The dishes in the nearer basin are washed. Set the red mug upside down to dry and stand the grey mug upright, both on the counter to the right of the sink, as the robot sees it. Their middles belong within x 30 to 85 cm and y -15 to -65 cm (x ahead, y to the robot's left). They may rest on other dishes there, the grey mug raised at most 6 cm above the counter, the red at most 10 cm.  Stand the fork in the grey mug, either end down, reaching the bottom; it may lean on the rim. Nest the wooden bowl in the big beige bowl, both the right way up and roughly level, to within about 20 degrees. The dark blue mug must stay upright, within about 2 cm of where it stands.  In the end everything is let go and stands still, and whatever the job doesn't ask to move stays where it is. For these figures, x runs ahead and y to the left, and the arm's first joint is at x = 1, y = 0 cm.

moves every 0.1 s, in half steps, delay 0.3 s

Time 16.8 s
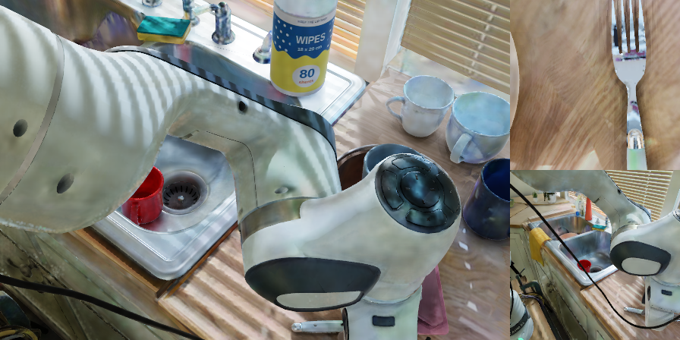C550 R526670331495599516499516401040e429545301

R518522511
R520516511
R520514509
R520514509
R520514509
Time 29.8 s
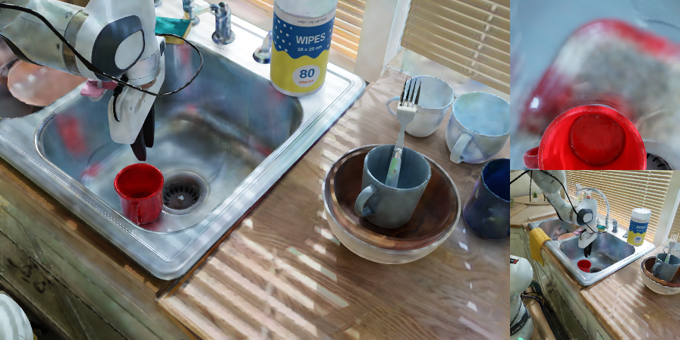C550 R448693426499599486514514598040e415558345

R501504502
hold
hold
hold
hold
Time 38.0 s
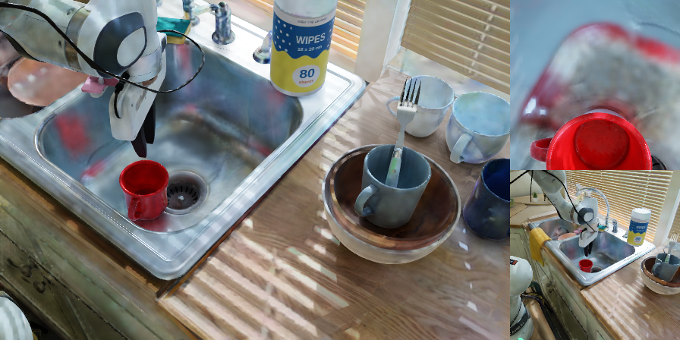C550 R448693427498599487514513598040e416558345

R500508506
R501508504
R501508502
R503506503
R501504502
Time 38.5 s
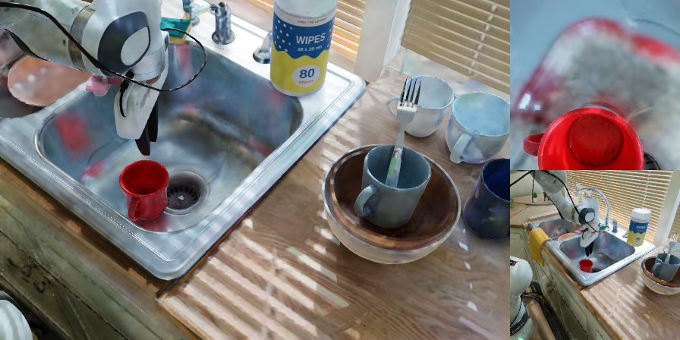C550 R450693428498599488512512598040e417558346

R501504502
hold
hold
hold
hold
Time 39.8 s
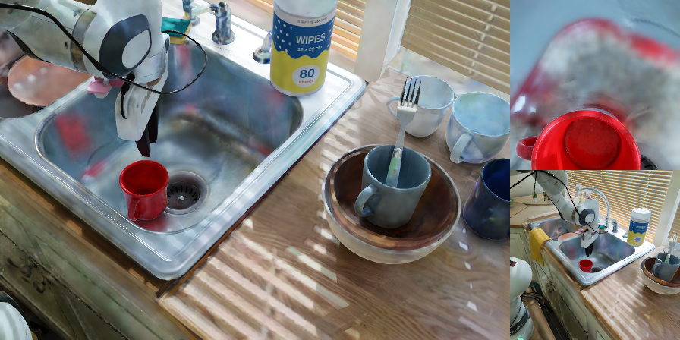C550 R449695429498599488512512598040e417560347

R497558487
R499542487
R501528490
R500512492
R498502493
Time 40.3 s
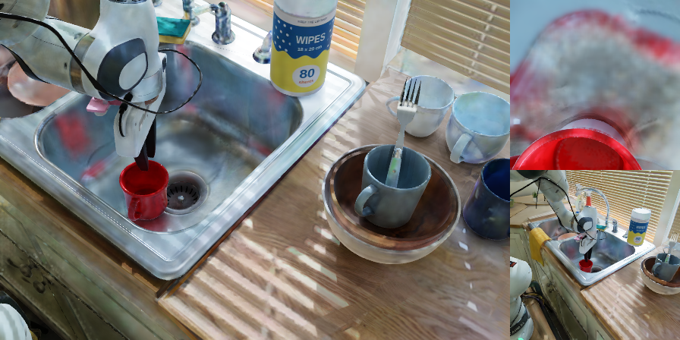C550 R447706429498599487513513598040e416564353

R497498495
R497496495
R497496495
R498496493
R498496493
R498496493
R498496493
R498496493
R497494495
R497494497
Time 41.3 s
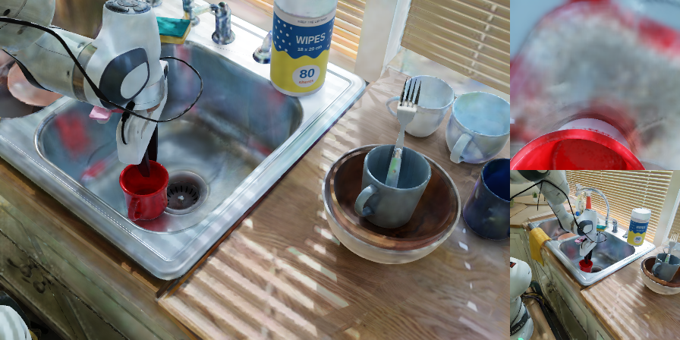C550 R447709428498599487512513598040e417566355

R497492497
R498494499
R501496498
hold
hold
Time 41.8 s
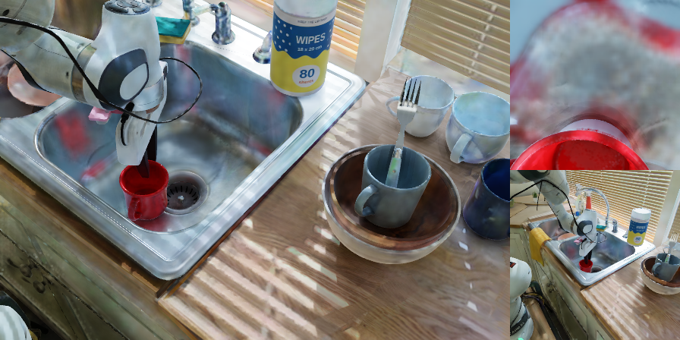C550 R447709428498599488512513598040e417565354

hold
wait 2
R499502502500500500460
R499502502500500500460
R499502502500500500476
R500502500500500500490
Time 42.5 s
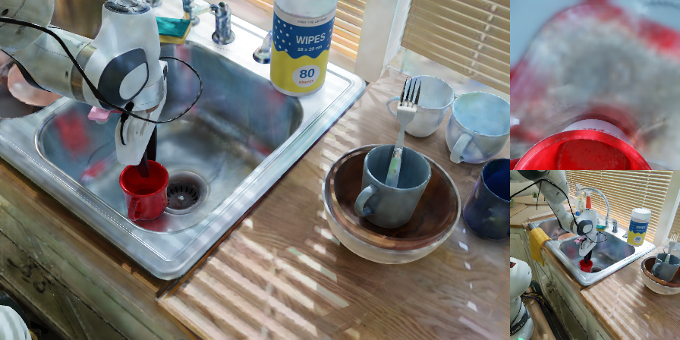C550 R447708428498599488513512598033e417565354

R498504501500500500490
R498504501500500500491
R498496501
R498488501
R502462501500504500491
R504436499500508500491
R516392494499520498492
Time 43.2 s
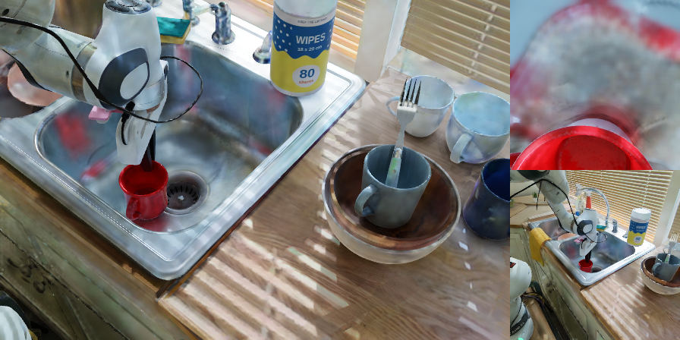C550 R447708428498599488512512598011e417564353

R528356487499532498492
R549326469499552498492
R563312456499570498492
R577316435499588498492
R583328420497602497492
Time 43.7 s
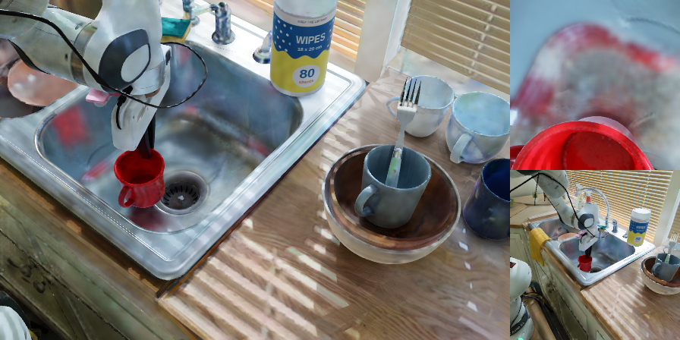C550 R448696428496599489522512597010e419560347

R583352404496604499492
R581374395496602499492
R583396379498598499492
R585412365499598498492
R586424351499596498492
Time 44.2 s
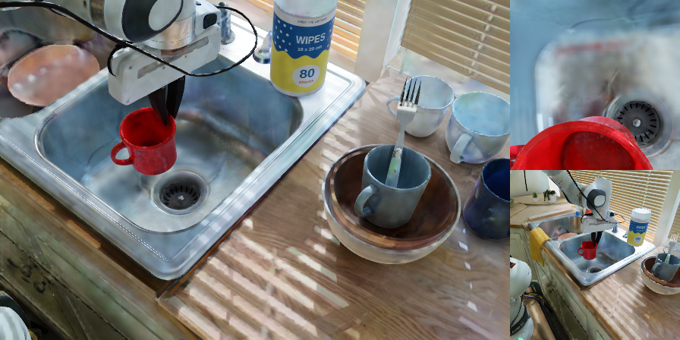C550 R463666418490599492571513569010e424549325

R586430343498594499492
R587438339500594500492
R591446340500594500492
R595458347501592498492
R595466355501590498492
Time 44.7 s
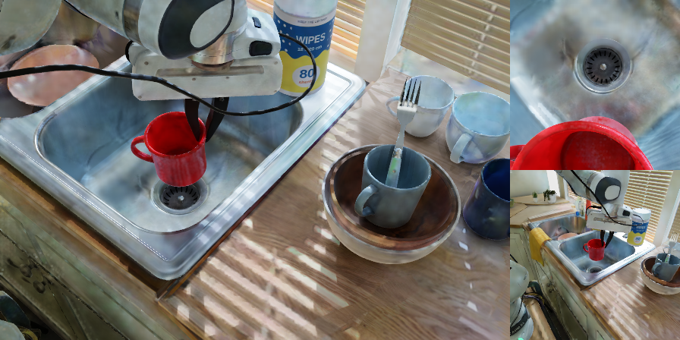C550 R480653394487599498598513515010e427545301

R595480364499586498492
R596490370498584499492
R583508394497570497492
R572524413497556497492
R551542447497536495492
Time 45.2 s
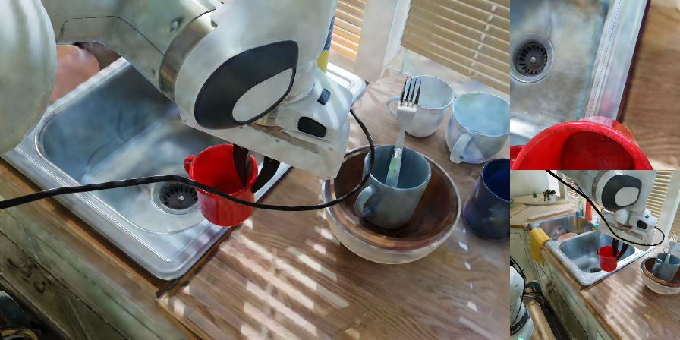C550 R498648366487599506590514460009e423546285

R534556472497522497492
R526554488495512497492
R522550495495510497492
R523534500495508497492
R523522500497506497492
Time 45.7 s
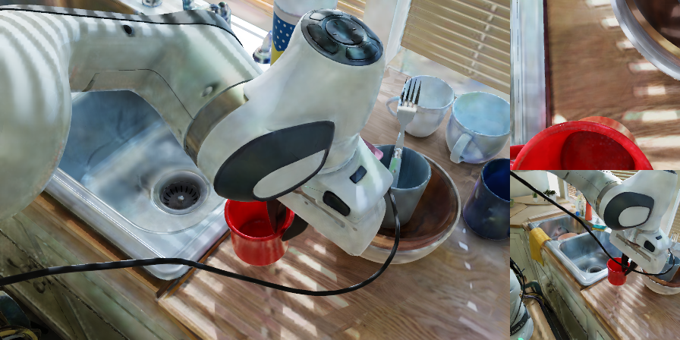C550 R507654353489599510577515438009e422546283

R520508501499506498492
R520500501499506498492
R520498501501506498492
R520498501501506498492
R520498501501506498492
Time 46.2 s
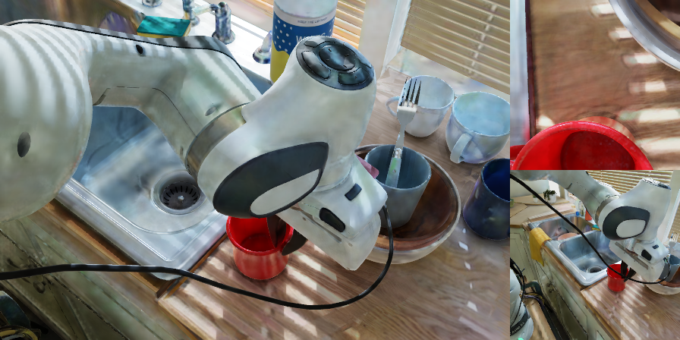C550 R507660352489599508576513437009e424546286

R520498501501506498492
R516498502
R514498504
R509498506
R507498506
R503498505
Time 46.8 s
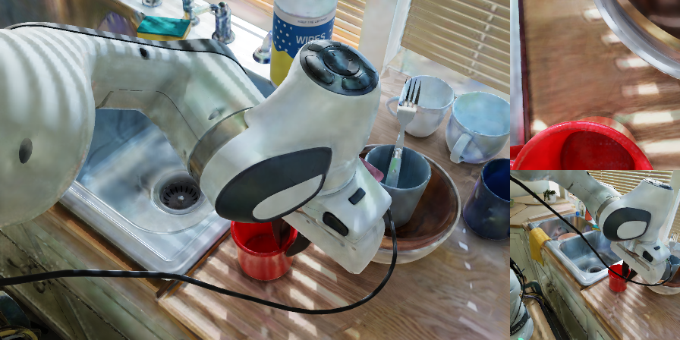C550 R509660352490599509575513435010e424546286

hold
hold
R497498497
R497498497
R497498497
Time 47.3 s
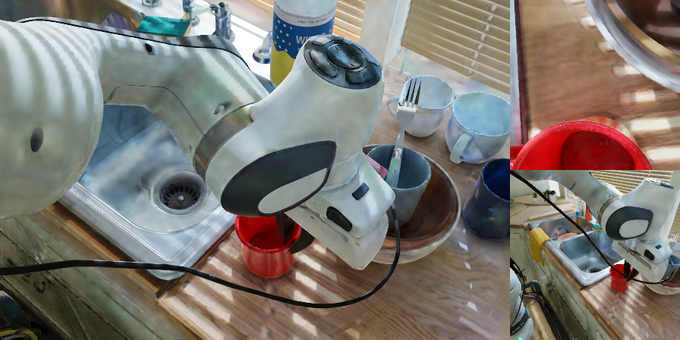C550 R510660353491599509575513435010e425546287

R497498497
R497498497
R497498497
R497498497
R497498497
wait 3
R499498498500500500526
R499498498500500500526
R499498498500500500519
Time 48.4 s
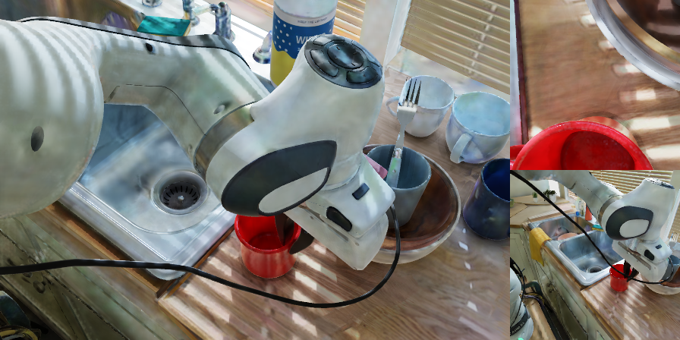C550 R510660353490599508575513435010e425546287

hold
R496502499
R496502499
R496502499
R498492499
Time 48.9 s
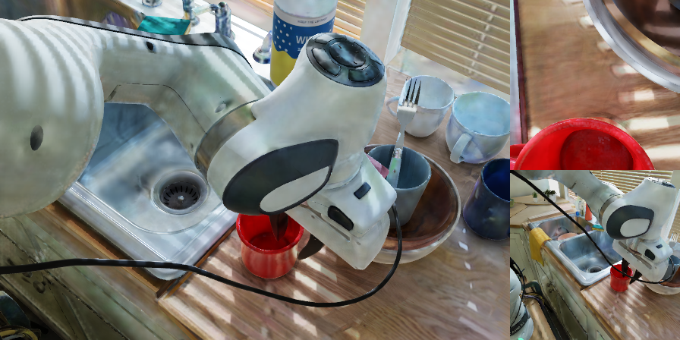C550 R510659353490599508574513434035e425546287

R499482498
R498458499496496499500
R498436501493492496500
R491426512480476489500
R484424523468464481500
R467440539453446475507
R455456552442434470507
R450472566432424466507
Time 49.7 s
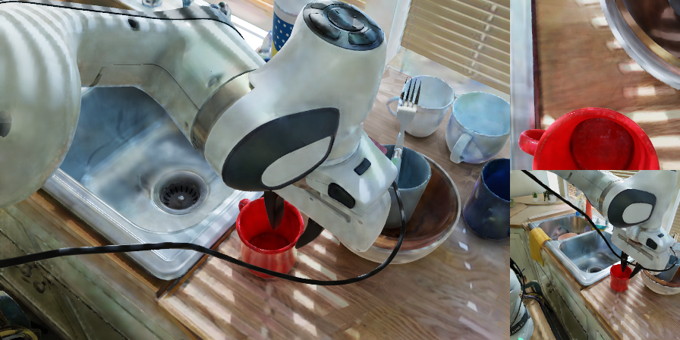C550 R508651353491600503579509439035e422546285

R448480573429420465500
R454492573427424471505
R463504569424430474500
R477522564416436480500
R485536564407438486500
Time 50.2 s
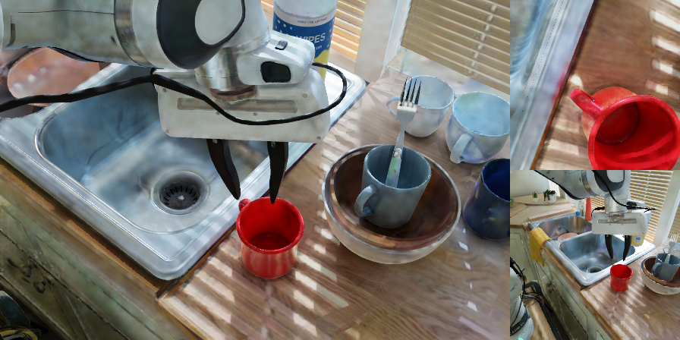C550 R497641361516593468596477482045e419545289

R494552564397444492500
R495562567390450494500
R496576569389456492500
R498584570389460490500
R500590564402468487500
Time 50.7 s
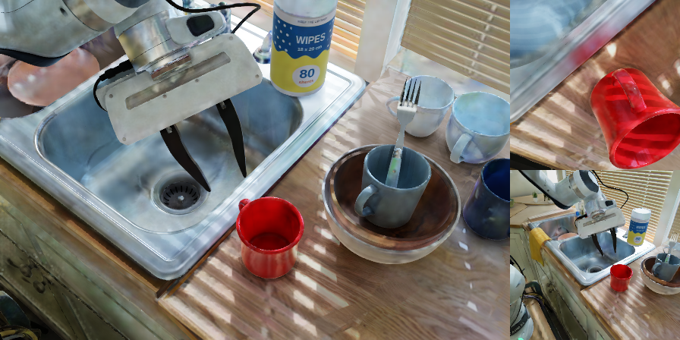C550 R489642368544564437590471534047e421546309

R500592556413474484500
R505580545436484483500
R507566535454488486500
R509542529473492491500
R508522525485494494500
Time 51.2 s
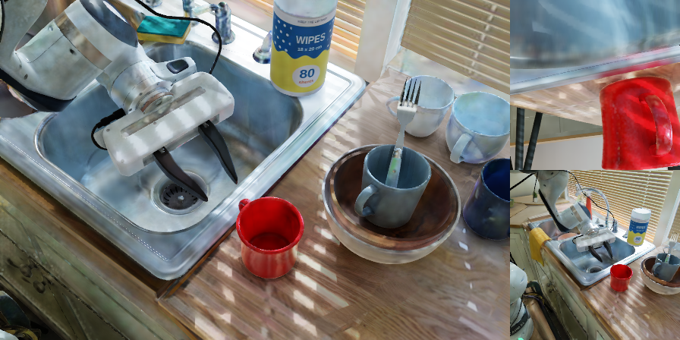C550 R486655374562516423579494562047e424558344

R507510522492494498500
R505506520494494498500
R506508518496494499500
R505510514494494500500
R503512511494494500500
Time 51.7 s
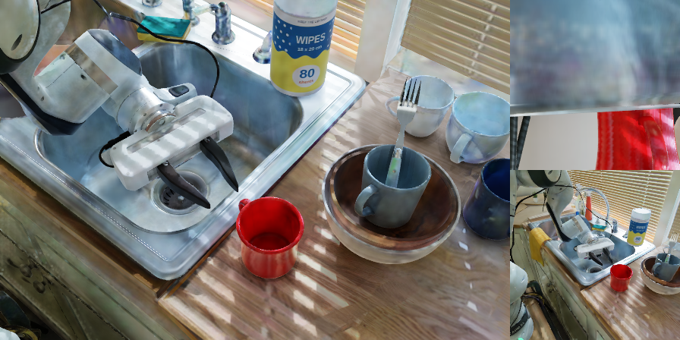C550 R487661376563502422578499563047e424568356

R504512509496496501500
R504512507
R505508505
R505504503
R504502501
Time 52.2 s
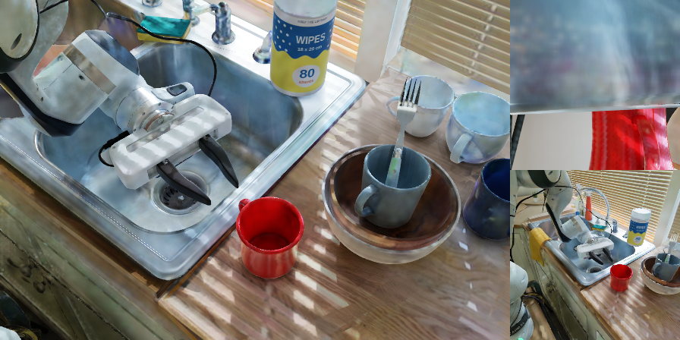C550 R487661378565501424576500565047e423568357

hold
hold
hold
hold
R499498498
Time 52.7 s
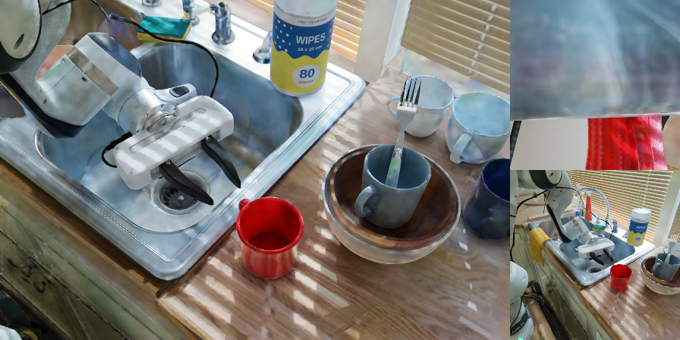C550 R487662379565500424576500565047e423569358

R499498498
R499498498
R499498498
R499498498
R499498498
R499498498
R499498498
R499498498
R502502494
R504508493
R514516485
R524524477
R535526468
R543526462
R542520459
R537514462
R526508470
R518504478
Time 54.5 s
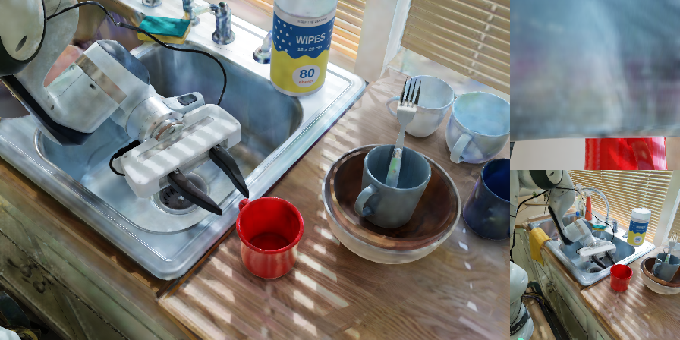C550 R491665375565502424576502565047e425569358

R512502485
R507500489
R506500491
R506500491
R506500491
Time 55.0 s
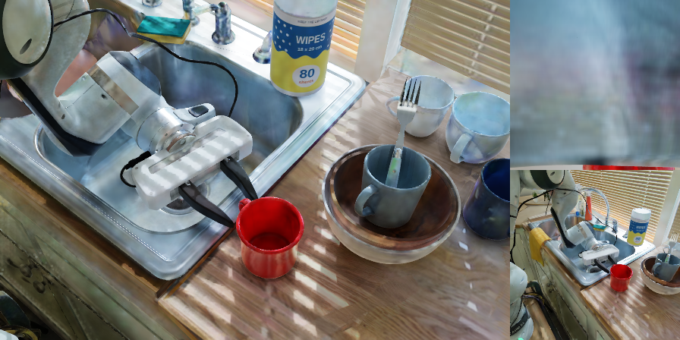C550 R495666371565501424576503565047e426569357

R506500491
R506500493
R503500495
hold
hold
hold
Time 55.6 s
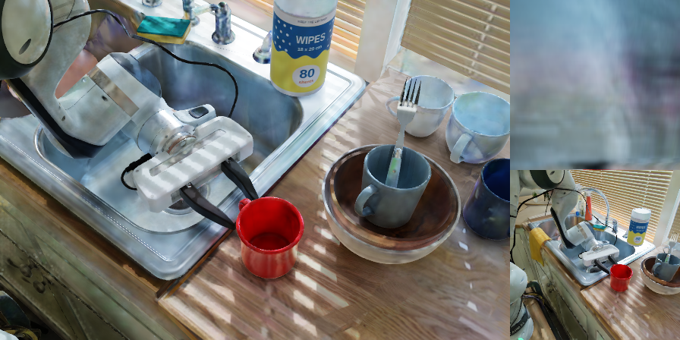C550 R496666370565501424576501565047e427569357

hold
hold
R499500502498500499460
R499500502498500499460
R499500502498500499468
R498502501498500499489
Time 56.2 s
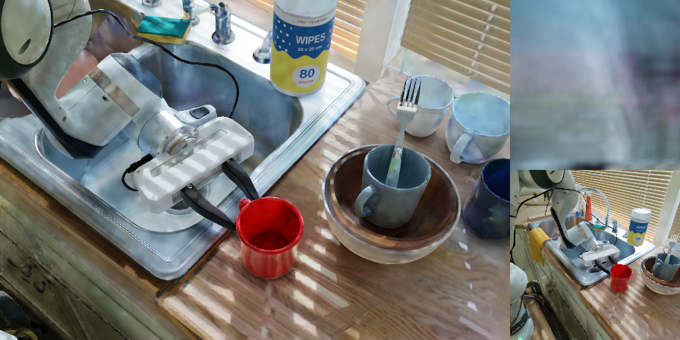C550 R496666370565501424576500565040e427569356

R498502501500500500489
R498502501500500500489
hold
R498494501
R499486502
R499458502497500503490
R500430500495500505490
R501398498482500520490
R502374494471500532490
R503374490453500554490
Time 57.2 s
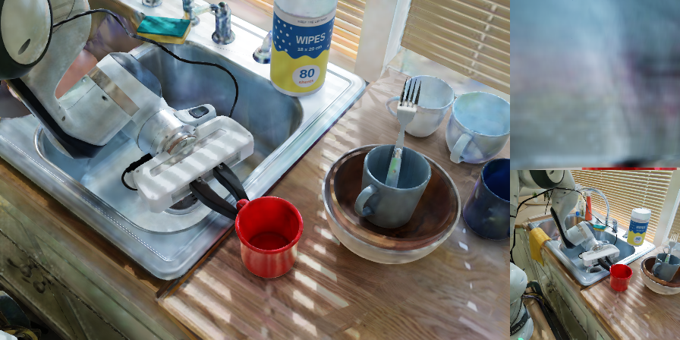C550 R496665370565501424576501565013e427568355

R502384486440498571490
R503412482426498586490
R506434479417498596490
R508456475410498601490
R511468474407498602490
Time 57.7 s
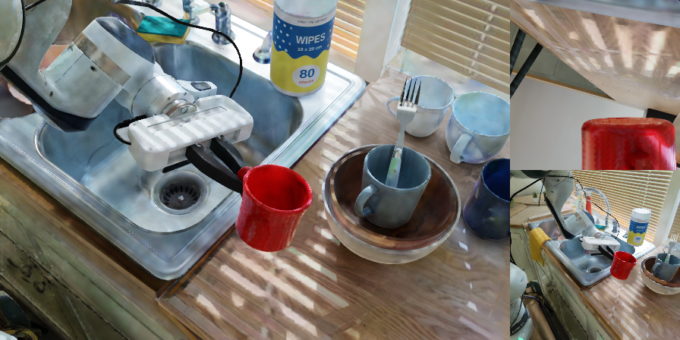C550 R496648371565502424570538561013e425560347

R513478472407498602490
R513482472407496602490
R513482472409496603490
R513482472409496603490
R514484471409498603490
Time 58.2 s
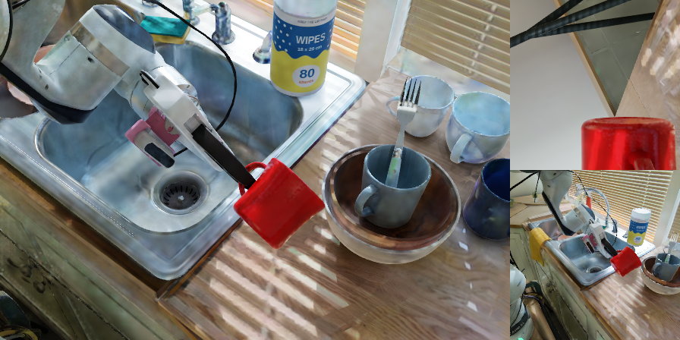C550 R498644368565503424522595522013e426556341

R514486471409498603490
R512494470409496603490
R511500472409496603490
R511518474412496599490
R512536476415496596490
